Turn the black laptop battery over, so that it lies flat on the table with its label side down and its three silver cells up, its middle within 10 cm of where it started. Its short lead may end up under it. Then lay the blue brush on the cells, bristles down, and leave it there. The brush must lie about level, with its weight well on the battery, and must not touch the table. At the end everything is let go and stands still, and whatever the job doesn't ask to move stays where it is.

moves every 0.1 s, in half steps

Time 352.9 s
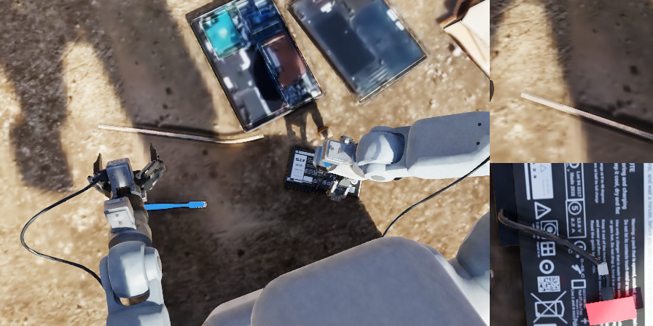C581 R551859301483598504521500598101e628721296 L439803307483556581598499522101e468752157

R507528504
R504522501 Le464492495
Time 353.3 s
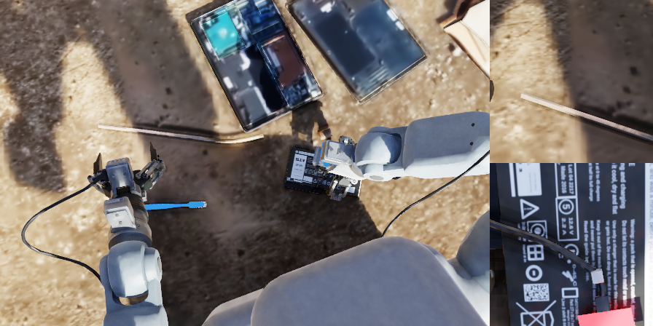C581 R551863301483598504520500598101e626723297 L439803307483556581598499522101e465752156

R503506497500500500465e488492517
R501500503501500498465
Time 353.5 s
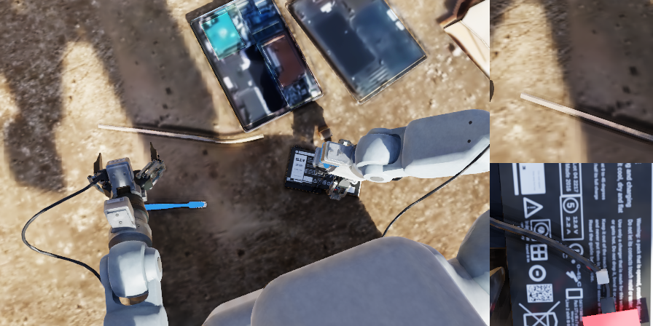C581 R551864301483598504520499598089e625722298 L439803307483556581598499522101e464752156

R502500501501500498474
R502502494498500499483
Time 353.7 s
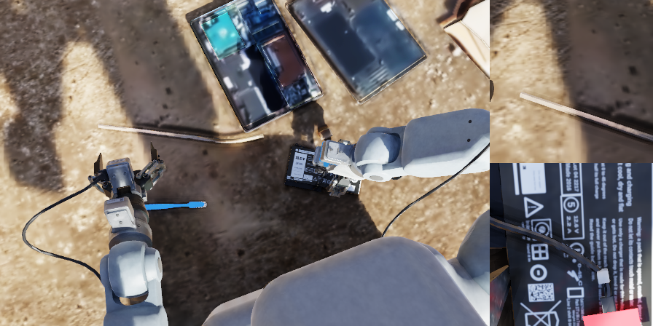C581 R551864302483598504520499598085e625722299 L439803307483556581598498522101e464751156

R502502494500500500483
R502502494500500500483
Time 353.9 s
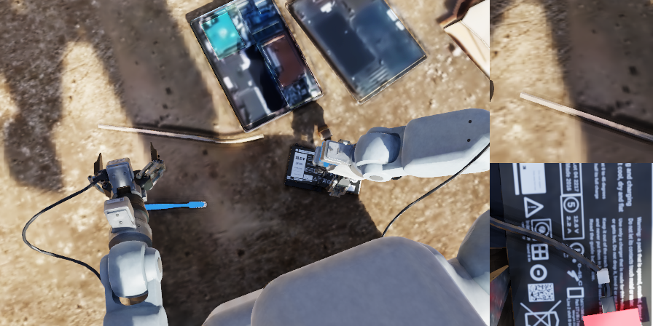C581 R551864302483598504520499598085e625722299 L439803307483556581598498522101e464751156

R502492494
R502482494
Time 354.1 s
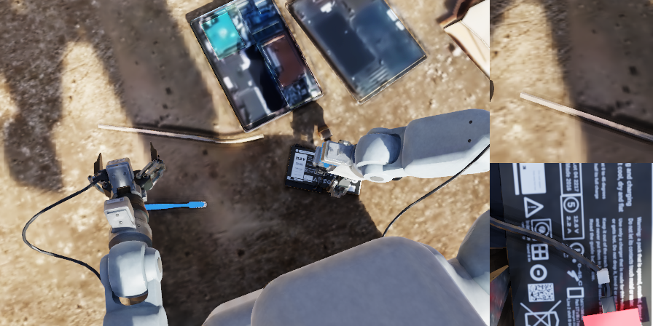C581 R551863301483598505520499598085e625722299 L439803307483556581598498522101e464751156

R501456496
R495436503e519456512 Le480494498
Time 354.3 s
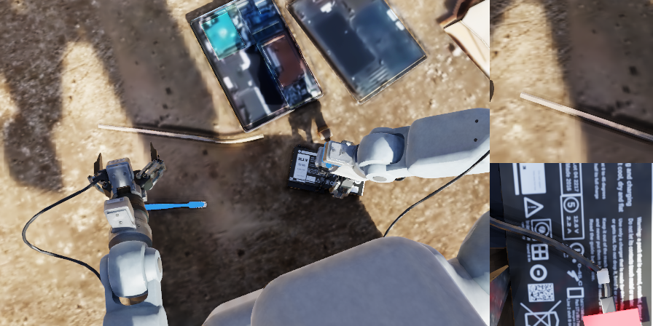C581 R552858301484599504521499598085e627719299 L439803307483556581598498522101e463751156

R487426502498502508490e526448511 L507500498499502496500e474492496
R485426499494504513490 L514502496500506494500
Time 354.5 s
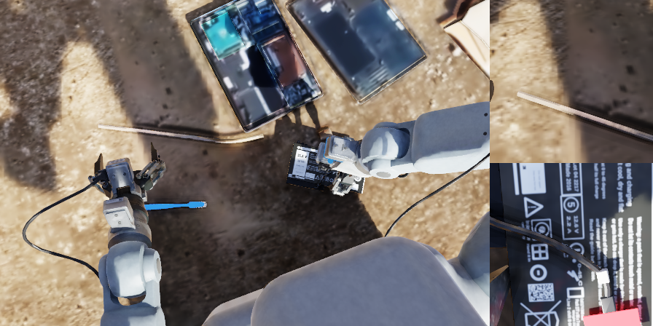C581 R551853301482598504521500598085e629715300 L439803307484556581598497522101e461751156

R486440498491510520490 L527502494501510485500
R477450499489514528490 L535504488499512479500
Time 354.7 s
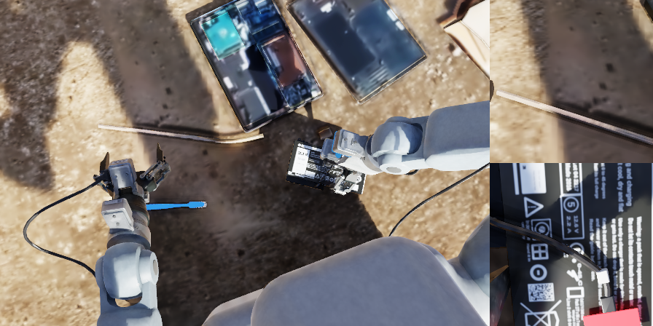C581 R550846300473596500525507597085e634709298 L444803307492557582598490516101e459750155

R477458499486518529490 L543506484498516474500
R479462501486520531490 L550504482497520472500e453478489
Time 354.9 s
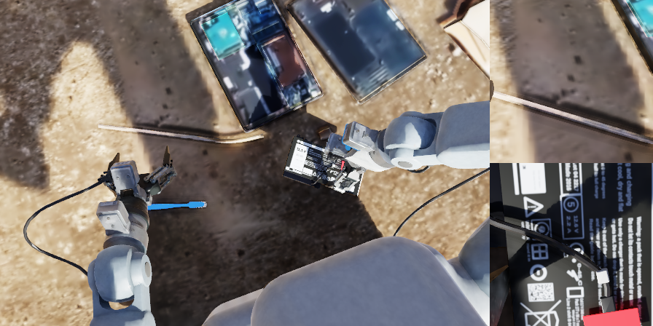C581 R548843300465594498529513595085e637707296 L448803306501557582598482511101e457749154

R479466500486518531490 L549508480497520472500e446476493
R487470502486518529490 L550508481497520470500
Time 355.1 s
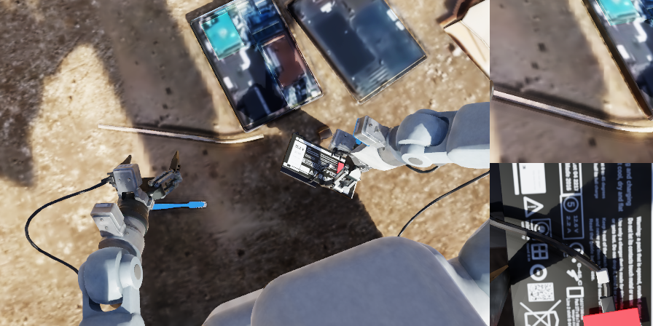C581 R545839299454589495533522592085e640705294 L454803304514557581596472504101e452746154

R486470504488520532490 L552510483497518470500
R486468504486520531490 L547508484497518470500
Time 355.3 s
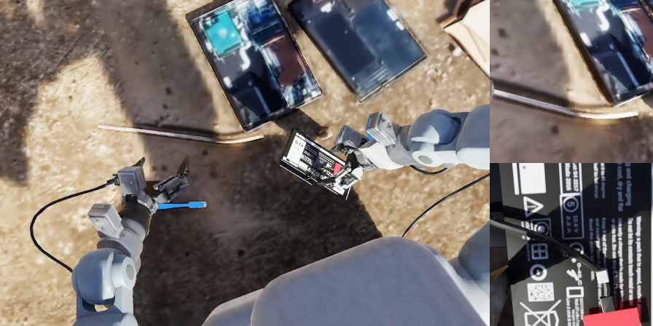C581 R543835299441580494537533587085e642704291 L462804302529554579590458495101e448745154

R487470502486518529490 L549508484497520470500e445486514
R484468505488518530490 L549510484497520472500e441484521
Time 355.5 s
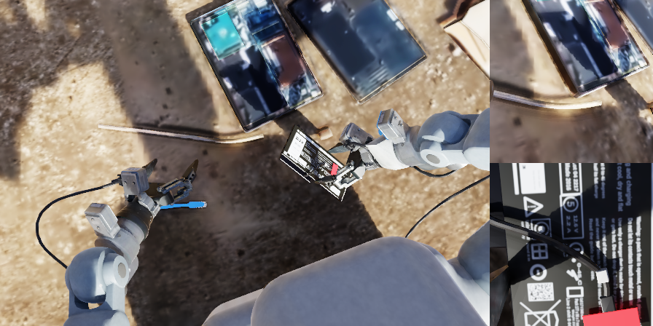C581 R541832299434575494538540584085e643703290 L466804301538551577586450491101e444744155

R485470501486518531490 L552512483497520472500
R487470502486518531490 L554510484497520470500
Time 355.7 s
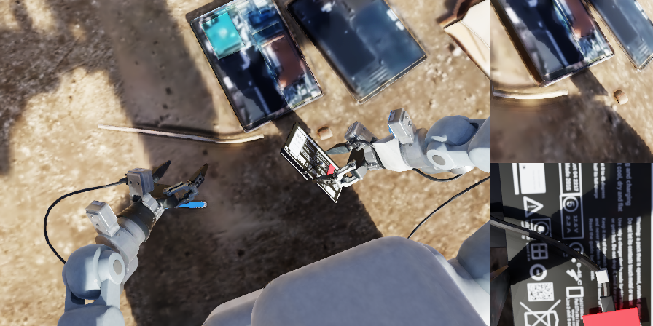C581 R539828299423564495538551577085e644704288 L474804299553545572577438483101e439744158

R486472504486520529490 L551512485496520467500
R483470501486518529490 L551512485495520469500e460502540
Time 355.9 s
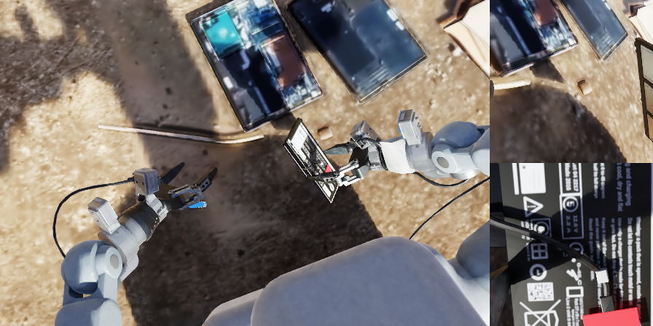C581 R537826299418557497538557573085e644705288 L478804298561540568569431478101e438745161

R482468498486518531490 L551512485497518470500e459502543
R483470501486518531490 L552512483497520470500
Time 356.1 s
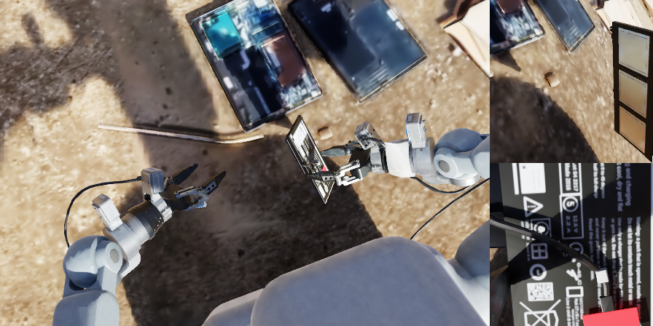C581 R535821299411545501534567566085e644708287 L486804296572531562557422473101e433745166

R485472499486518531490 L554514484495520469500
R485470501486518531490 L550512489495518469500
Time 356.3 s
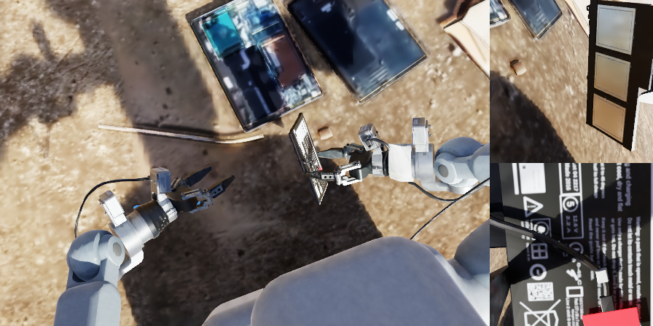C581 R533818299406534505530575559085e643712286 L492805294580522556545416469101e433748171

R483470501486518531490 L552510488497520470500
R481470500488518532490 L550512487497520470500e492520563
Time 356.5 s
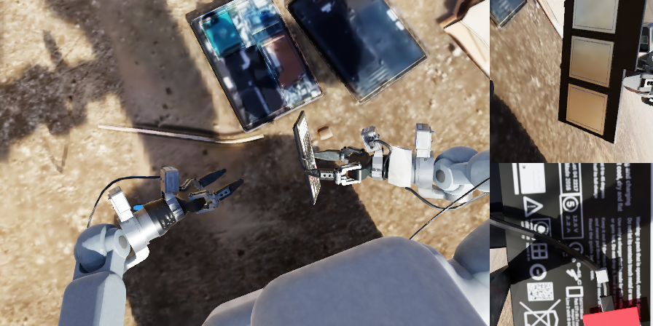C581 R531814299403523510525581553085e642716284 L498804293586512549532411466101e433750177

R484470499488518530490e494542473 L550514487495518471500e495520566
R486474498488516525490e495538471 L546516488495516475500
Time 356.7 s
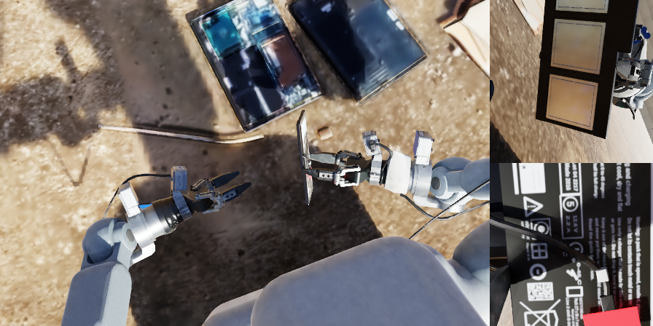C581 R529811298402514515520586548085e641720282 L503805291590504543520408466101e433752183

R491482501492510518490 L532510493497512482500
R489480501492510518490 L523510495498508487500
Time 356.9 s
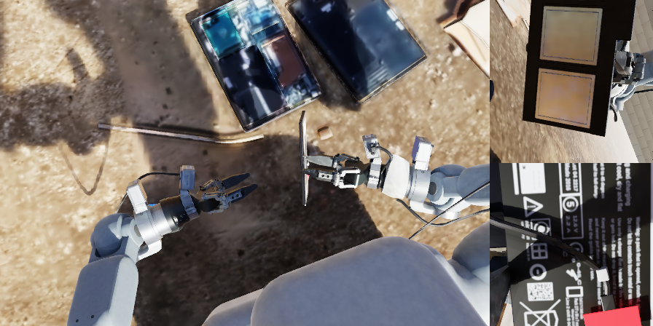C581 R528810298402508519515588544085e640723280 L507805291592498539513407465101e434754188

R490478505492512518490 L520508496498508487500
R488480498492510518490 L523508495498508487500e495504541
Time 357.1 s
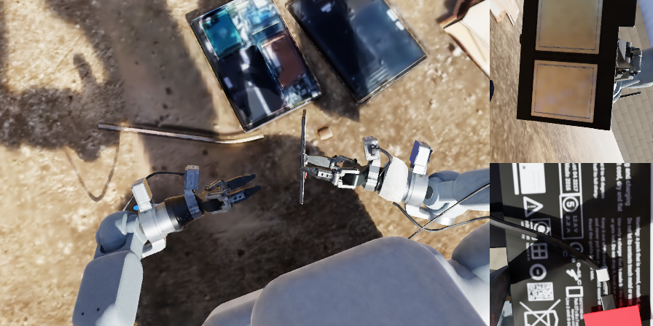C581 R527808298403502522511591541085e639725278 L509805290593493536507407465101e435755191

R493486502496508513490 L513508498498504493500e487498534
R493488502496506511490 L506510496497504497500
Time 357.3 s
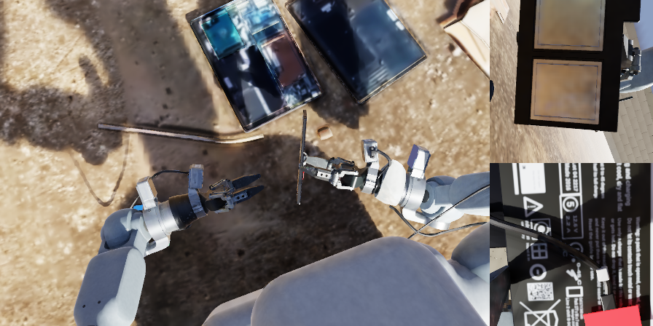C581 R526806298403498525508592539085e638727277 L511806290593491535504406465101e434755194

R493486502496506511490 L503506497497504497500
R491484501496508513490 L506504500499502496500
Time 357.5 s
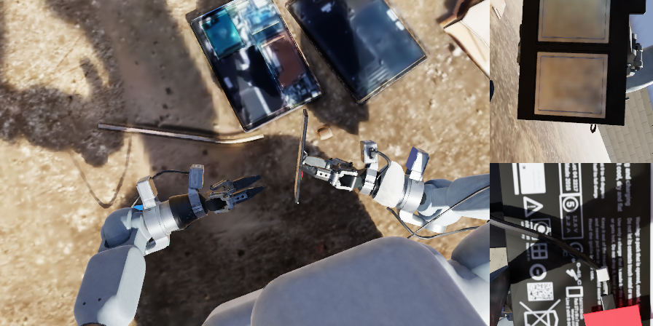C581 R526805298404495527505593537085e638729276 L511806290594489533502406465101e434756195

R494486500496506513490e497518476 L507504498
R494488500497504510490e499516477 L503506499e485494514
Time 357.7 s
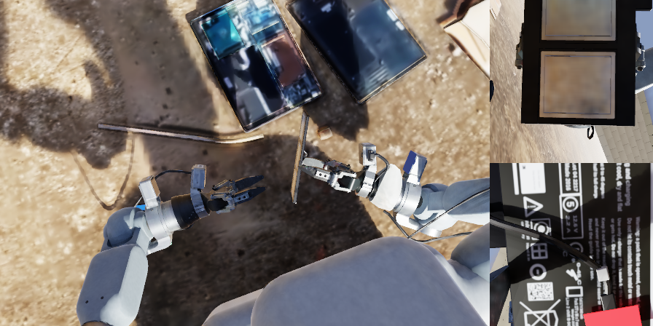C581 R525804298405491529502593536085e637731274 L512806290593488533501406465101e434756196

R497488503495506509490 Le479490514
R497490503498504506490 L499506497
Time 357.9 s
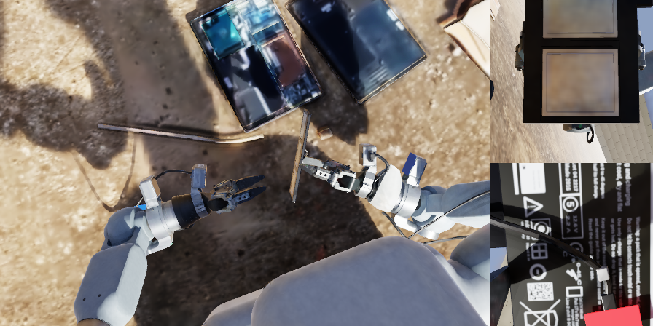C581 R525803298406489531501594534085e637732273 L512806289594488533500406465101e433755197

R498494499 L498506499
R499496502 L496504501
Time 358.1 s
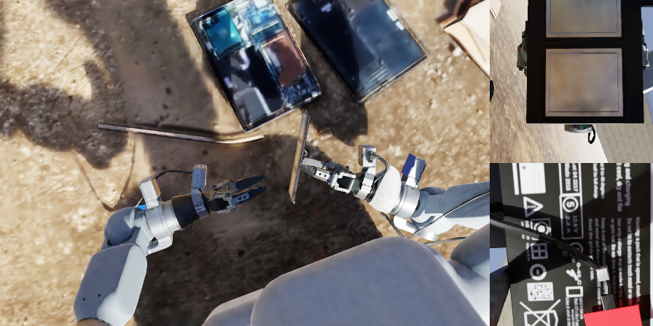C581 R525803298406489531501594534085e637732272 L512806289594489533501406465101e433755198

R499496502
R499496502
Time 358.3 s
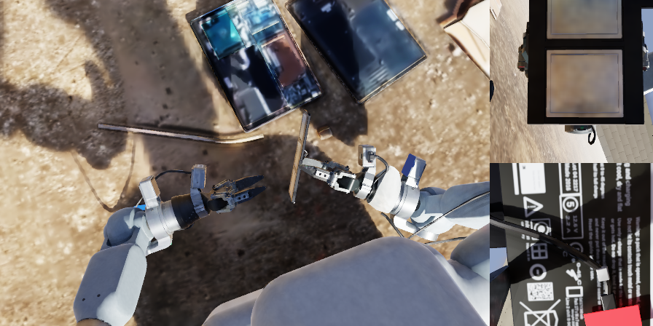C581 R525803298406489531501594534085e637732272 L512806290594489533501406465101e432755198

R499496502
hold
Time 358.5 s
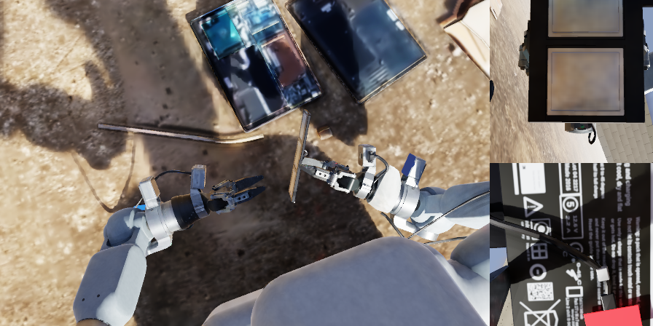C581 R525803298406489531501594534085e637732272 L512806289594489533501406466101e432755197

hold
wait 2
L510498503
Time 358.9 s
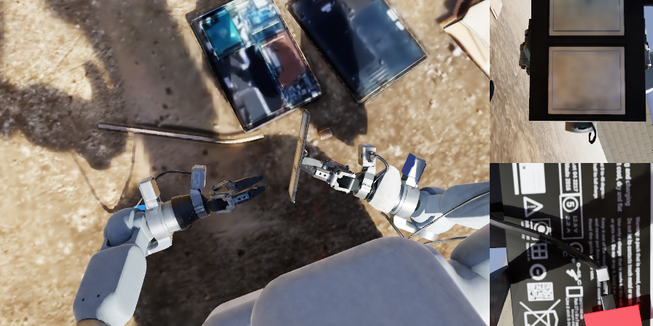C581 R524803298406489531500594534085e637732272 L512806289594489533501406466101e432755197

L519498506
L540492513501502498500
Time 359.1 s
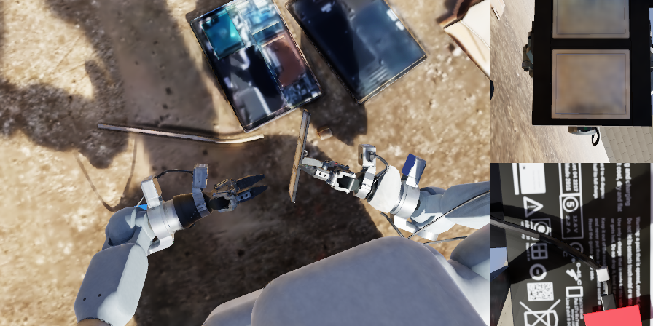C581 R524803298406489531500594534085e637732272 L514807290594490534502406466101e433755198

L557488518
L561486520
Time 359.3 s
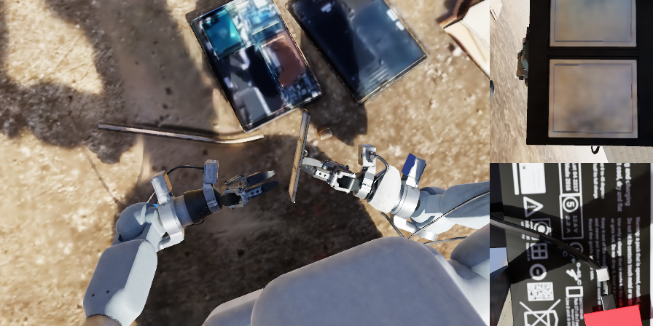C581 R524803298406489531500594534085e637732272 L520806292594489533501406466101e435757199

L555488518501500496500
L542490512e509506518
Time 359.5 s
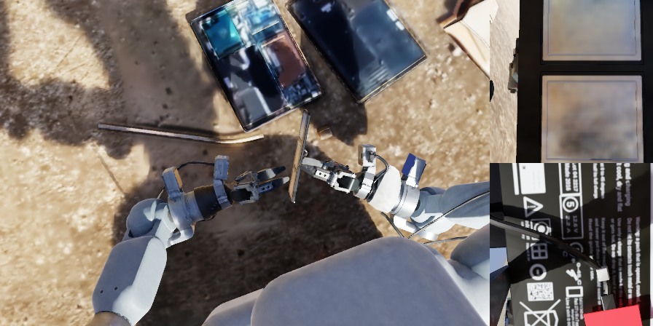C581 R524803298406489531500594534085e637732272 L523805294594488533501406465101e437758200

L533494509e501502515
L520498504
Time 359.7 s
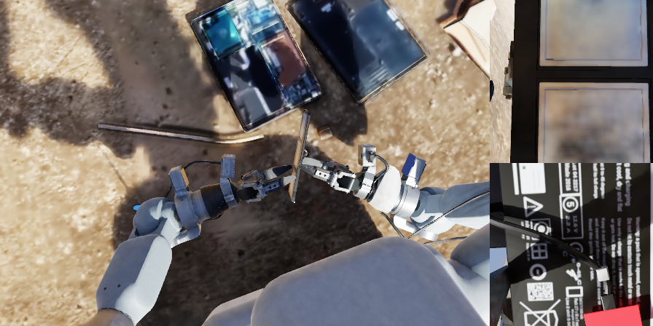C581 R524803298406489531500594534085e637732272 L527805295593488534500406466101e437758201

L513496504
Re504502489 L510496501500502500465
